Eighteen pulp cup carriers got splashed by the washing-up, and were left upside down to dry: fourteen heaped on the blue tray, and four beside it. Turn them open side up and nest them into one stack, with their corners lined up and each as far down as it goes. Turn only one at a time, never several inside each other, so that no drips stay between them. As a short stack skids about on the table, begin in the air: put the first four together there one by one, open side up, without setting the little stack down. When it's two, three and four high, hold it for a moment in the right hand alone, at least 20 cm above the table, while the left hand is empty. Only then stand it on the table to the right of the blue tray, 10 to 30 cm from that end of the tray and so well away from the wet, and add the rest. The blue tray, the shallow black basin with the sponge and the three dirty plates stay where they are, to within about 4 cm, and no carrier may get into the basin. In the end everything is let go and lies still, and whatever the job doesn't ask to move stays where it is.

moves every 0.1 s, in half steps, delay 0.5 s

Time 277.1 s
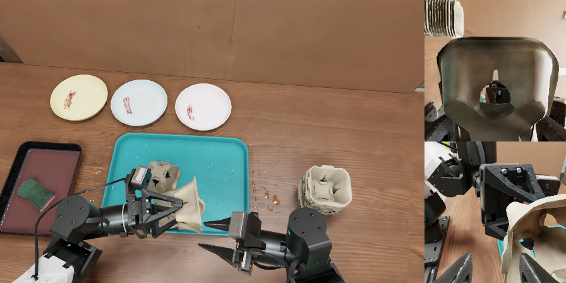C562 R498649278404521519520502598037 L489646288599497514496400504061

R501502510500506498462
R501502508498506498462
R501500506500504500488
R500500504498502500492
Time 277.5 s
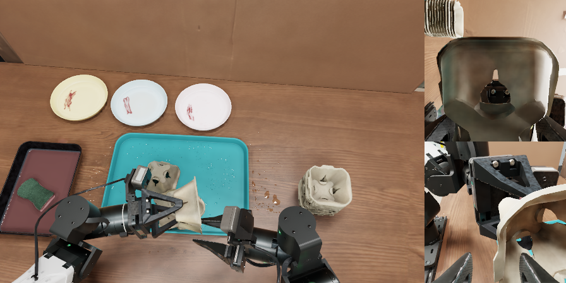C562 R496651279405523521523506597037 L489646288599497514496400504061

R500500502498502500492
R500500502500502500492
hold
hold
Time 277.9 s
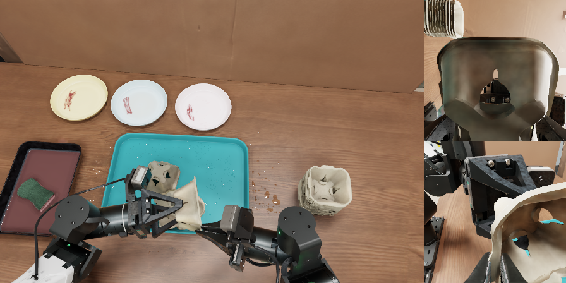C562 R497651280405523522524505597009 L489646288599497514496400504060

L480504498500498502527
L458508498500494504527
R527502506503508494492 L449522515499482514521
R551502511511514487492 L458546526498476522500
R570492520522522478492 L469552539503474532500
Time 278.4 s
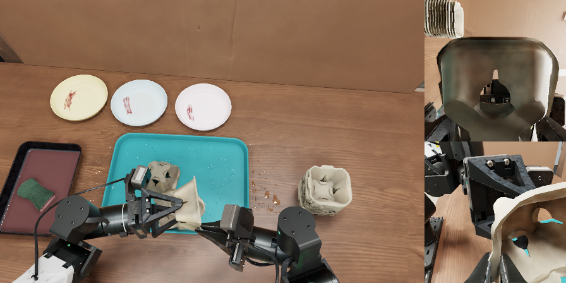C562 R497651280405523523525505597008 L489646288599497515496400505060

R572476523536522473492 L473546553510472537500
R573464527545520466492 L475536559516474541500
R575464533546520460492 L478534562518476544500
R577470533542520454492 L478540562515482549500
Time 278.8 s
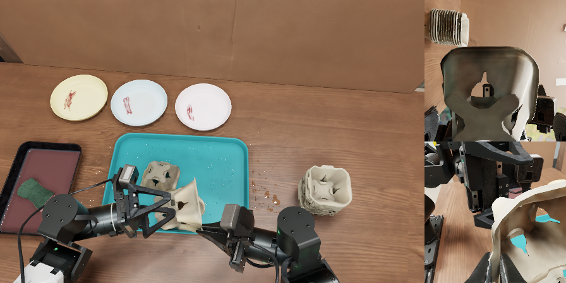C562 R500655280408529526531511595008 L482649290597504523501401510086

R577472533540518452492 L478544560511484553500
R580472535537516448492 L479544556511490555500
R582474535533514445492 L481542554511494555500
R583476532529510443492 L483544552509500555500
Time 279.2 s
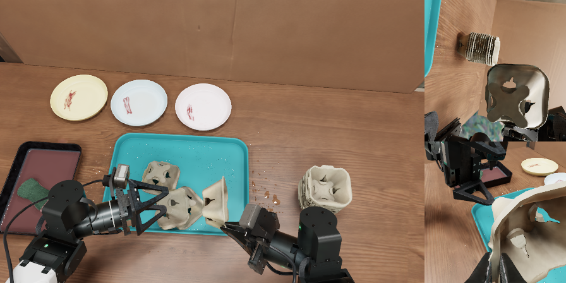C562 R513656283418541541545501589008 L479656297591524534520403514086

R585484532523510442492 L484546548507504556500
R585486532519508440492 L484546544505508556500
R585484530515506440492 L484546542503512556500
R587484530508504439492 L484544540501516554500
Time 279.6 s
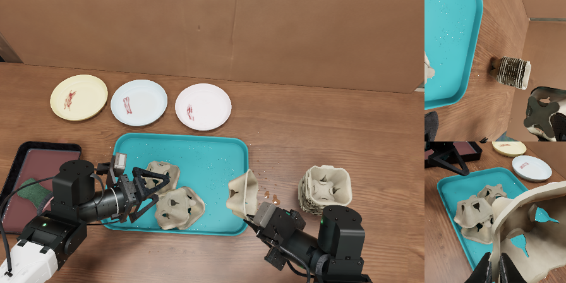C562 R525654286435553554553481583008 L476663306579547539544412517086

R589484530504502439492 L484544540501518554500
R591486530502500440492 L483544536499520552500
R591486528498498440492 L483544534497522553500
R591488526492496440492 L483544534495526551500
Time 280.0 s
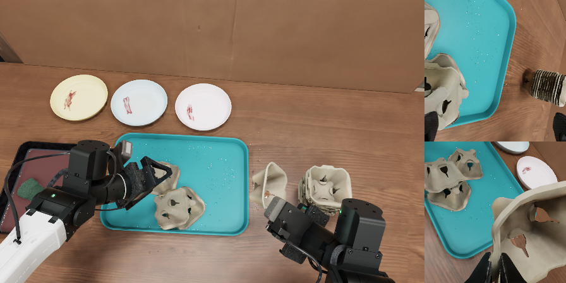C562 R538654290455566560551465578008 L474669312565567536566427517086

R591484524490496441492 L485544534495528551500
R593486523488494441492 L485546532493530549500
R594488521485492443492 L484546528493532549500
R594492521481492446492 L484546526490532547500
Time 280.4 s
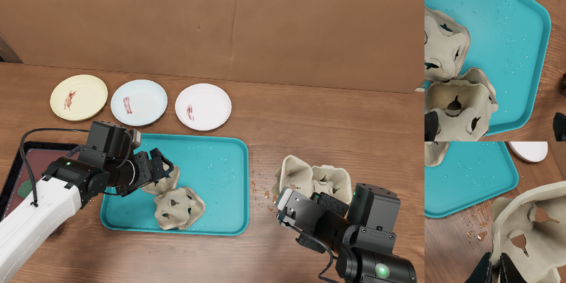C562 R550655294476579556543457579008 L472674318548583528583447514086

R592494520477490448492 L484546526488534545500
R567490512484490461492 L488536517493526533500
R551504507489490469492 L489534513493524529500
R539512504492492475492 L489532507490522527500
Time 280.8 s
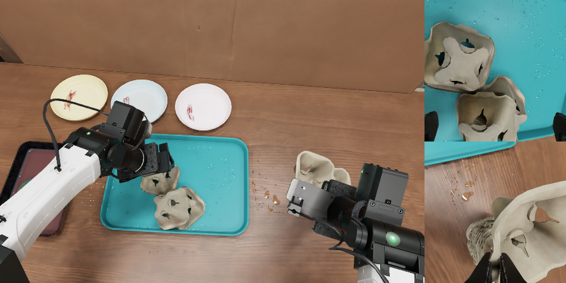C562 R563655298497588548530455584008 L470679323531593518595468504086

R535522507490492479492 L493534509488522527500
R528528503488494483492 L492536503490518523500
R520522498491494489492 L494538501492516521500
R514510497495496492492 L494538499492514517500
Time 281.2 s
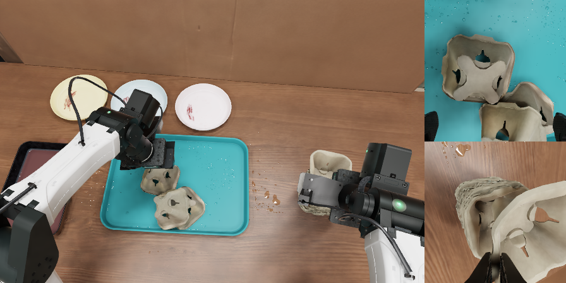C562 R572656301512592538519460590008 L468683327517598510598484493086

R510504499497496494492 L496540496490514517500
R508504499498496496492 L495540494489512515500
R508504499 L497540492491512515500
R506504499 L497538492491510513500
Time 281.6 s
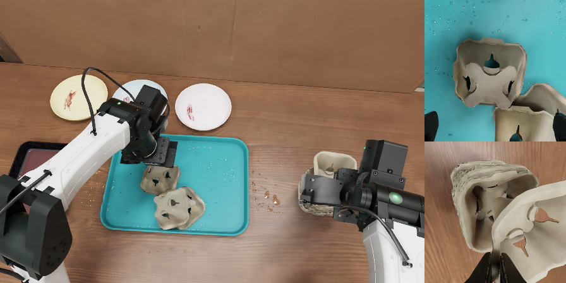C562 R575659302519592534515463592008 L467686329509599507599492486086

R504504500 L497536492491510513500
L497532492491508511500
L497526490493506511500
L499522490493506509500
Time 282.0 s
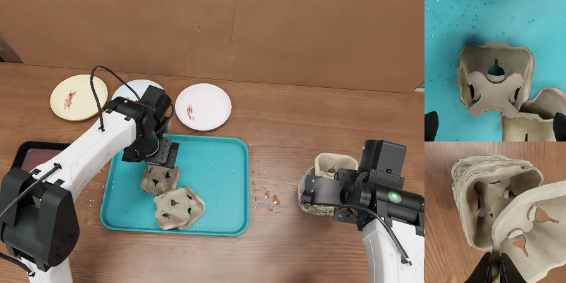C562 R576659302520592534514463592008 L466689330504600504598497481086

L499520490493506509500
L499522490493504507500
L499524488493504507500
L499520490495504507500
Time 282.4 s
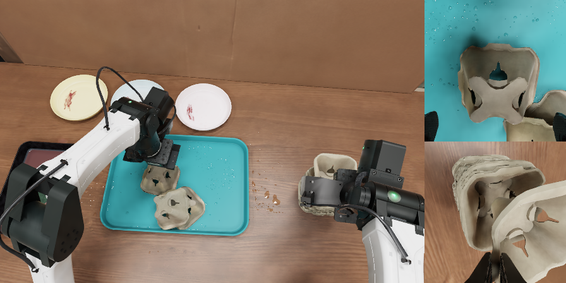C562 R576659302520592534511463592008 L466691330502600503598499479086

L497512492496502504500
L495508492
L495506494
L497506494
